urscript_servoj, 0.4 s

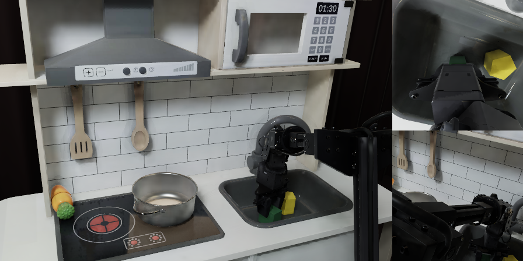R joints -18 23 -2 1 67 -33, 359 -115 -25, 3 1 -100, 25 -97 0, 26. Camera -199 326 419, 84 -40 -37, -41 -91 4
servoj([-0.3128, 0.3958, -0.0310, 0.0182, 1.1746, -0.5765])
rq_move(128)

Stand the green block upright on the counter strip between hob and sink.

servoj([-0.3186, 0.3303, -0.1882, 0.0102, 1.4137, -0.5683])
rq_move(255)
